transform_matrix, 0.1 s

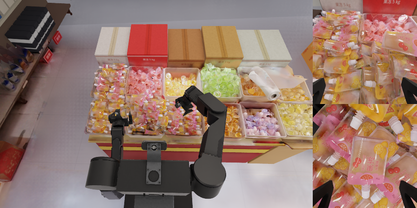R 516 -160 219, -23 38 -90, 82 57 4, 87. L 437 235 321, 93 2 -37, 3 -100 1, 99. Camera -115 -26 1404, 50 3 -87, 2 -100 -2
right matrix: -0.529 0.818 -0.227 0.516 0.725 0.574 0.380 -0.160 0.441 0.037 -0.897 0.219; gripper: 0.087
left matrix: 0.372 0.030 0.928 0.437 0.022 -0.999 0.024 0.235 0.928 0.011 -0.372 0.321; gripper: 0.099

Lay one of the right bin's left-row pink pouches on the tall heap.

right matrix: -0.512 0.830 -0.222 0.514 0.738 0.557 0.380 -0.156 0.439 0.031 -0.898 0.210; gripper: 0.088
